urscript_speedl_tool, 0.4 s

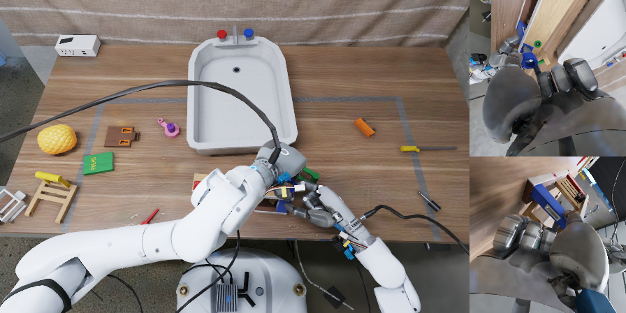R 126 753 260, -96 26 9, -9 -1 -100, 18, tips -46 -148 232, -45 -173 232, -20 -142 134, 1 -143 131, 21 -149 123. L 119 662 260, 0 100 -1, 34 1 94, 30, tips -66 146 219, -66 187 220, -32 149 122, -11 150 120, 9 156 112. Camera 845, -1 89 46, 100 1 0

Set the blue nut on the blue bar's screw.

speedl(in_tool([0.000, 0.000, 0.000, 0.00, 0.00, 0.00]), a=5) # right
rq_move(255) # right
set_thumb([0.000, 0.000, 0.000]) # right
set_index([0.000, 0.000, 0.000]) # right
set_middle([0.000, 0.000, 0.000]) # right
set_ring([0.000, 0.000, 0.000]) # right
set_little([0.000, 0.000, 0.000]) # right
speedl(in_tool([0.001, 0.001, 0.027, 0.00, 0.00, 0.00]), a=5) # left
rq_move(255) # left
set_thumb([0.000, 0.000, 0.000]) # left
set_index([0.000, 0.000, 0.000]) # left
set_middle([0.000, 0.000, 0.000]) # left
set_ring([0.000, 0.000, 0.000]) # left
set_little([0.000, 0.000, 0.000]) # left
